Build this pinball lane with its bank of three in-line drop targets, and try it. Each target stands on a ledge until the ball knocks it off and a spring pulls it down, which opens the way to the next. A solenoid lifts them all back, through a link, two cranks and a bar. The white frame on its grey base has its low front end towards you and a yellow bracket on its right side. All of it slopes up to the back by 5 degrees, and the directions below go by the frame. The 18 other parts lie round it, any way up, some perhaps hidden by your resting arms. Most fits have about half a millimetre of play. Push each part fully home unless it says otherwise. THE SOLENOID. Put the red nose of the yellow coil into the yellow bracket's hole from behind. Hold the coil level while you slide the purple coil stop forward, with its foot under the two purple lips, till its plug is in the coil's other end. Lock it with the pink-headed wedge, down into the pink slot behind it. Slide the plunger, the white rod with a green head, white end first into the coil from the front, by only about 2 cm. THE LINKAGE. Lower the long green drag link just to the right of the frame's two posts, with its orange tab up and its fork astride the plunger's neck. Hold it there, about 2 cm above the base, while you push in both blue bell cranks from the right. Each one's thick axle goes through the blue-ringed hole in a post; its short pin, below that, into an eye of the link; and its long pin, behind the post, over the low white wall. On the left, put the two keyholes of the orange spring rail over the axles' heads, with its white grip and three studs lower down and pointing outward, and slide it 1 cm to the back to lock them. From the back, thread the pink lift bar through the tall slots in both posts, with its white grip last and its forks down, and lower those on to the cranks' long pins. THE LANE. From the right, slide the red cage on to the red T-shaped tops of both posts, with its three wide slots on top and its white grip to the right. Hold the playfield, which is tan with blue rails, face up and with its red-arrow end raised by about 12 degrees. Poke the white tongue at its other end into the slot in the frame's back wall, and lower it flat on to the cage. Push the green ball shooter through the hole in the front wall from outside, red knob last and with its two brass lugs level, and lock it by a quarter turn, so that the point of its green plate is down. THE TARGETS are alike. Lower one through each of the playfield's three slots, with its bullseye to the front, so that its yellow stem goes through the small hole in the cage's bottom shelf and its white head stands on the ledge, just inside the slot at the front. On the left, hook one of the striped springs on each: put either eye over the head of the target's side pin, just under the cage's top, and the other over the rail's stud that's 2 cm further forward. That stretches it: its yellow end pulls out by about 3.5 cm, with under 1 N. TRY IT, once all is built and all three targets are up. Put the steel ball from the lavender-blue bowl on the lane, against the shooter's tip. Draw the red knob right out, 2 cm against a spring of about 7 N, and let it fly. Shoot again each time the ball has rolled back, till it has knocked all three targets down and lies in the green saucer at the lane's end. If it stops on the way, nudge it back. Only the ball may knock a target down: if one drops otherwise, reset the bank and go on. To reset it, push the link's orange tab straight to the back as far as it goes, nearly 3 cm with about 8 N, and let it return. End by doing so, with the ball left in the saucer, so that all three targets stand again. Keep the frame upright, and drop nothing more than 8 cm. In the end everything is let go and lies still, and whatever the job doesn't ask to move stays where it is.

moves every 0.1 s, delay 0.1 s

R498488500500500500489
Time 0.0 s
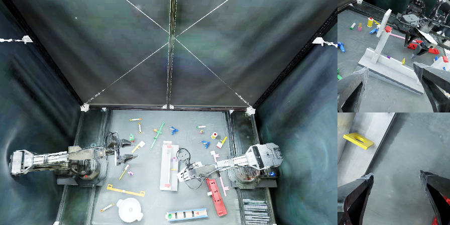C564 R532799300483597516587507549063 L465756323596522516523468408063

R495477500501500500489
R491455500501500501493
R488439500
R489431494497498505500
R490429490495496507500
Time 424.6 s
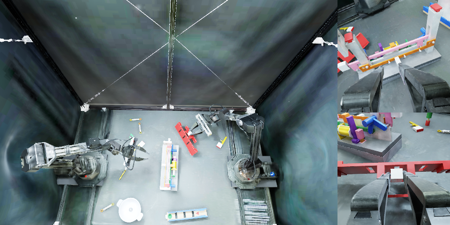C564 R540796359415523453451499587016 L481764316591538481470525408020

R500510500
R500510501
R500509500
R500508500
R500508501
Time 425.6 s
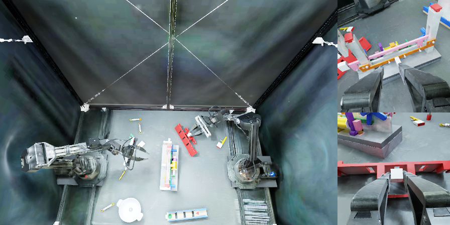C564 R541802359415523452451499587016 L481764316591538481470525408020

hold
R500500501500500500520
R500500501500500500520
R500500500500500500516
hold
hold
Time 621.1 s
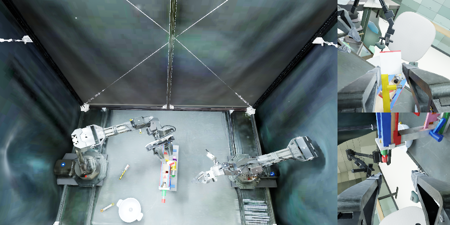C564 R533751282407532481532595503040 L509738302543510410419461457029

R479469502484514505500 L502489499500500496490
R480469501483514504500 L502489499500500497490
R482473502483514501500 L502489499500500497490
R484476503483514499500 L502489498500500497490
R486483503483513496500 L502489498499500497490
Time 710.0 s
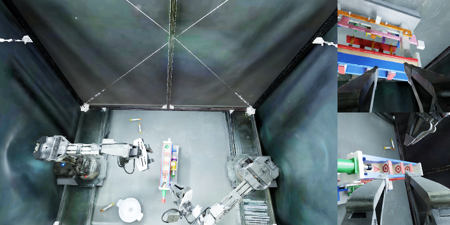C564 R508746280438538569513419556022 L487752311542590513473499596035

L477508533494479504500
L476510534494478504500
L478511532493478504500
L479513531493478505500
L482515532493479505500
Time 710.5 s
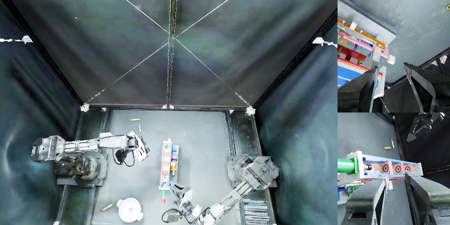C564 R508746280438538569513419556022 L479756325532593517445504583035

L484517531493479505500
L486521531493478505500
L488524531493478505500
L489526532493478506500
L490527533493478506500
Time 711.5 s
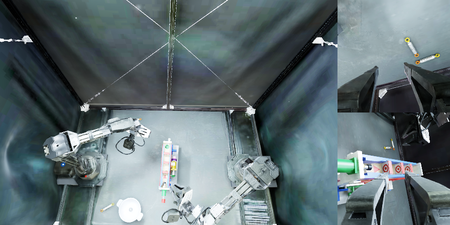C564 R508746280438538569513419556022 L469775352510599512406505535035

L499518525496486501500
L497520525496485501500
L496522527496484502500
L496520525496486501500
L494521524496486501500
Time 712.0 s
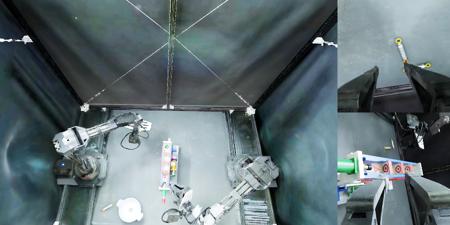C564 R508746280438538569513419556022 L467785363503600507401502513035

L494520522496486501500
L494518521497487501500
L495514518497489501500
L496511514498491500500
L497508512498493500500
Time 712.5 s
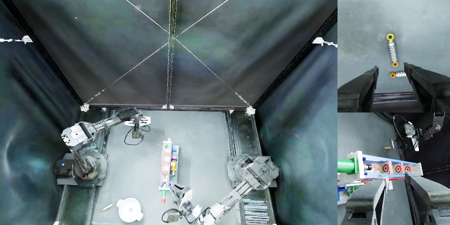C564 R508746280438538569513419556022 L463794371499600502400499495035

L498506510499494499500
L500504508499495499500
L500503507499496499500
L500503507499496499500
L499502508499495499500
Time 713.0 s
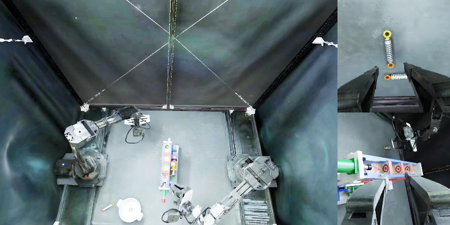C564 R508746280438538569513419556022 L461798374497600500401498488035

L499502508499495500500
L500501506500497500500
L502500504
L503497503
L503497502
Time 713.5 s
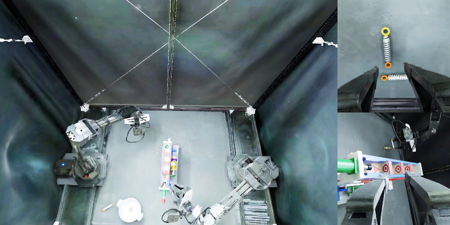C564 R508746280438538569513419556022 L461800376497600499401496484035

L502496503
L502497503
L502497502
L502497502
L503496502
L502497502
L502497502
L502497502
L502497502
L502497502
L502497502
L502498501
L501498501
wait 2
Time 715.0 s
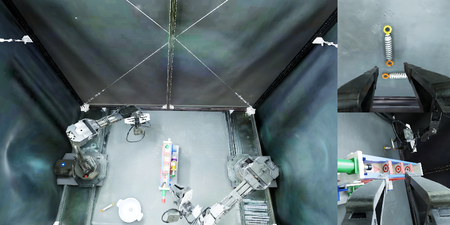C564 R508746280438538569513419556022 L461799376497600500401497484035

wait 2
L500509500499499499500
L500517500
L498517499
L496518497499500500500
L496518496
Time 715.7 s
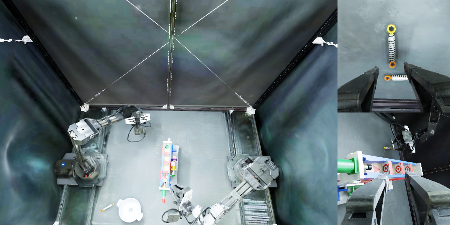C564 R508746280438538569513419556022 L462803377499600500402499483035

L496517496
L496515496
L495514496
L495514496
L495512495
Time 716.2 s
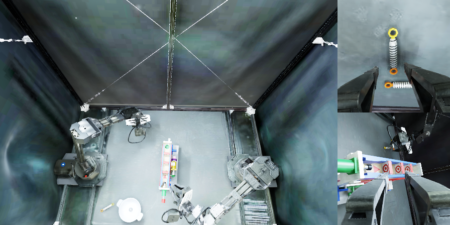C564 R508746280438538569513419556022 L462807378500600500402500482035

L496511496
L496512495
L495512495
L496508496
L496506496
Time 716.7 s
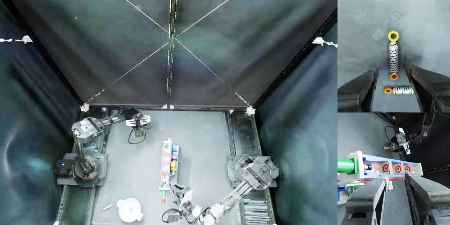C564 R508746280438538569513419556022 L462810378500600500402500482035

L496505496
L495505496
L496504496
L496504496
L495504496
L495504496
L495504496
L496504495
L496504495
L497503496
L497503497
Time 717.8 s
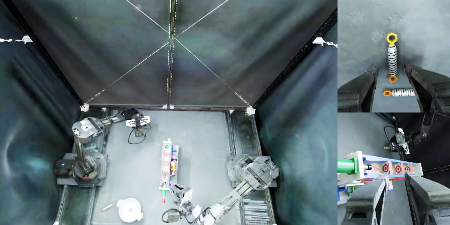C564 R508746280438538569513419556022 L461811377499600499402499482035

L498503497
L498502497
L498502498
L498502498
L499502498
L499502498
L499502498
L499502498
L499501498
L499502498
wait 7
L499500500500500500465
L499500500500500500465
L500500500500500499479
L500499500500500499491
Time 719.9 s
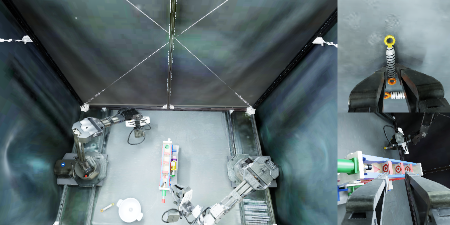C564 R508746280438538569513419556022 L461811376499600499401499483010

L500499500500500500491
L500499500500499500491
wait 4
L500493500
L500486500
L502475499501499499491
L507465499502499497491
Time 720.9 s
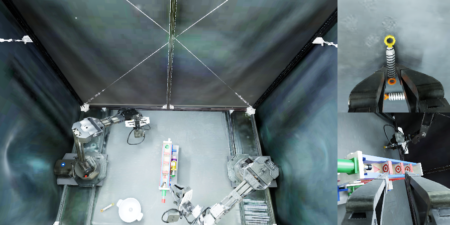C564 R508746280438538569513419556022 L460811375497600497402497483010

L518468490504496492491
L528476479505493489491
L528484475505494489491
L526489470504493489491
L525491469503491488491
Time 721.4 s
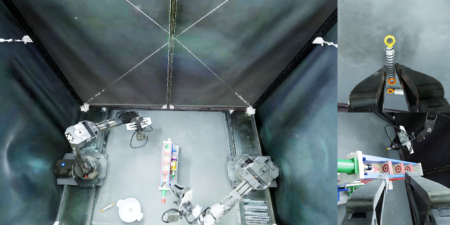C564 R508746280438538569513419557022 L467802368508600502404508473010

L524492468503492488491
L522492466502492487491
L521491464501491486491
L519491468500491487491
L518491466499490486491
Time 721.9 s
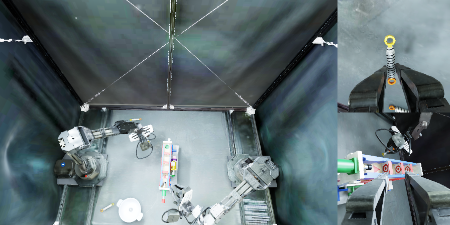C564 R508746280438538569513419557022 L475801355523597506411523460010

L516492464499488484491
L513492474500492488491
L512491477499492487491
L510491476498489486491
L511489476498486483491
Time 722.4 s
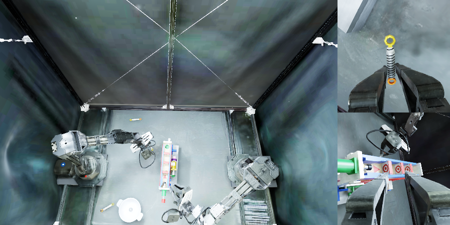C564 R508746280438538569513419557022 L480799342538592509424537446010

L511489476498488482491
L511488482497489481491
L511487486497489481491
L512486489495489481491
L513484489495492480491
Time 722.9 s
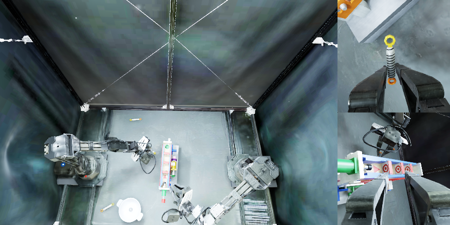C564 R508746280438538569513419557022 L483795334558580514449549429010

L514484489493494480491
L516484488491494480491
L517485486489496481491
L516486484488499481491
L516488482488501482491
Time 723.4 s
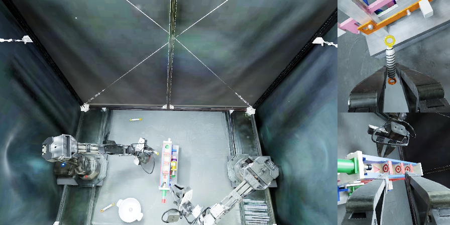C564 R508746280438538569513419557022 L488790330577563513473549417010

L515491482487501484491
L515492483485500485491
L514493484484500485491
L513492486484500485491
L513492487484501485491
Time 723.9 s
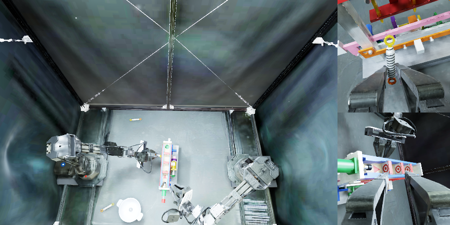C564 R508746280438538569513419557022 L493786323590544502485534407010

L512492490483500485491
L510492494483499485491
L508491497484499486491
L507490498484499486491
L505490500484498486491
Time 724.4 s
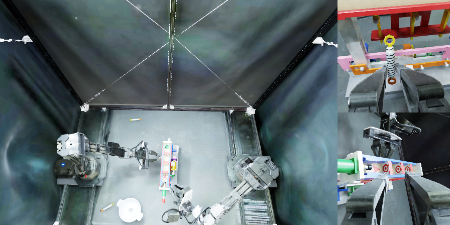C564 R508746280438538569513419557022 L498782319598521493491509401010

L504490500485499486491
L502490502487499488491
L501492503489499490491
L499494502492499493491
L499495502494499494491
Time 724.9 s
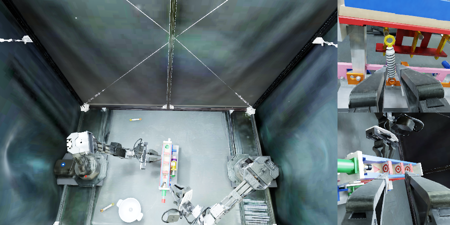C564 R508746280438538569513419557022 L499778319600504492493492401010

L499498502496500496491
hold
L499501502
hold
hold
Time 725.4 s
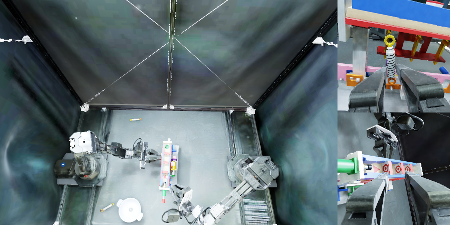C564 R508746280438538569513419557022 L499777320600500492492488401010

hold
L502501501
L504500500501500500491
L507500500
L509498500
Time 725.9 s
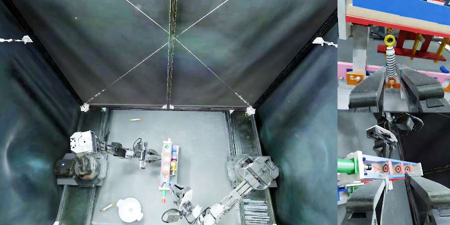C564 R508746280438538569513419557022 L499778320600500493493488401010

L508497500
L506496499
L505496498
L504496498
L504496498
L504496498
L504496498
L504496498
L504496498
L504497498
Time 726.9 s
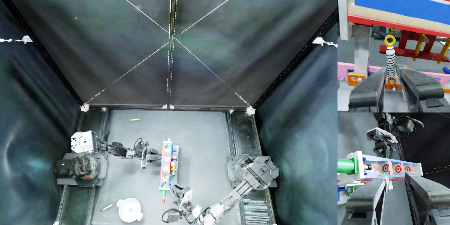C564 R508746280438538569513419557022 L500778320600501493493488401010

L503498499
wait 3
L500499499
L500499498
L500500498
hold
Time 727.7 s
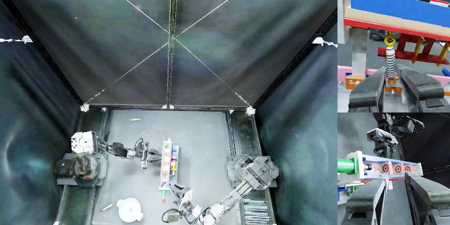C564 R508746280438538569513419557022 L501778320600500493493488401010

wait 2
L501500500
L502500500
L504499500
L504499500
L503500499
hold
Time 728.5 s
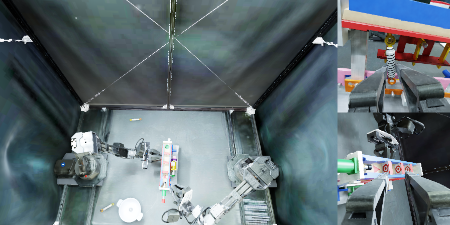C564 R508746280438538569513419557022 L502777320600500493493488401010

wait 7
L502500500
L505500499
L504500499
L502500499
hold
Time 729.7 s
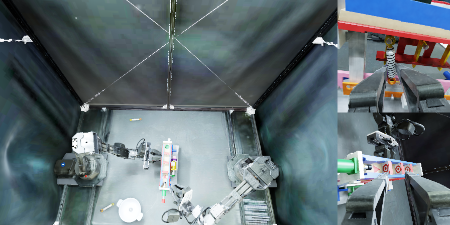C564 R508746280438538569513419557022 L504778319600500493493489401010

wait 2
L498504500501500504491
L496507500503501508491
L493507499503501510491
L491506499503501511491
L491509499502501510491
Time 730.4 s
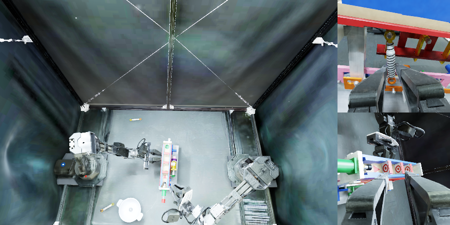C564 R508746280438538569513419557022 L503780319599511492493491401010

L491510498501501508491
L492511498500501505491
L494510498
L494510498
L494513498499500500491
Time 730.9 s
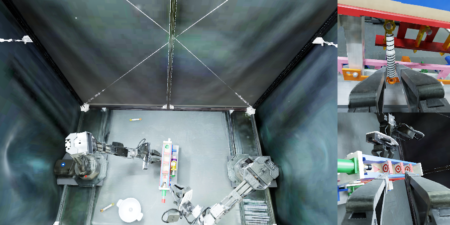C564 R508746280438538569513419557022 L502783319598516492493490401010

L495513498
L495512498500500499491
L495509498
L495506498
L495505498
